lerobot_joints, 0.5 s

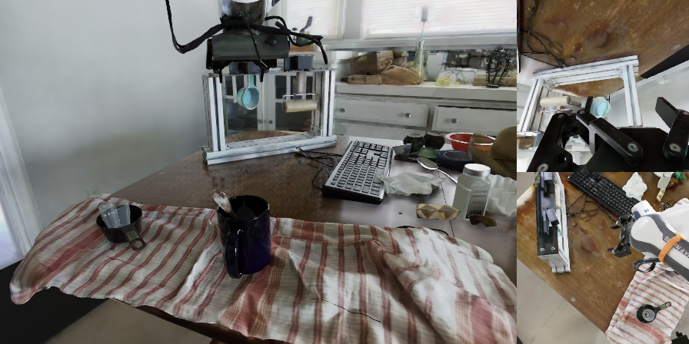R joints -17 22 21 -112 50 143 -101, 675 121 267, 28 57 -77, -89 46 1, 85. Camera 290 -533 337, 51 78 -37, 83 -56 -3
{"j1.pos": -16.9, "j2.pos": 22.0, "j3.pos": 21.0, "j4.pos": -112.0, "j5.pos": 50.4, "j6.pos": 143.4, "j7.pos": -100.9, "grip.pos": 100}

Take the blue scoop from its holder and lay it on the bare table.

{"j1.pos": -22.7, "j2.pos": 36.8, "j3.pos": 26.2, "j4.pos": -92.4, "j5.pos": 57.4, "j6.pos": 128.5, "j7.pos": -113.9, "grip.pos": 100}
